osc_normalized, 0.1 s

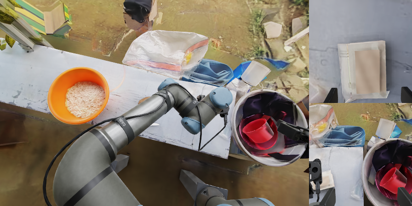R 378 -363 423, 50 1 -87, 1 -100 0, 88. L 428 -136 93, 0 -1 -100, -98 -20 0, 88. Camera 220 50 923, 24 6 -97, 24 -97 0

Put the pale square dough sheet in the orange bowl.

[0.000, 0.000, 0.000, 0.000, 0.000, 0.000, -1.00, 0.001, 0.002, 0.003, -0.003, -0.004, -0.001, -1.00]
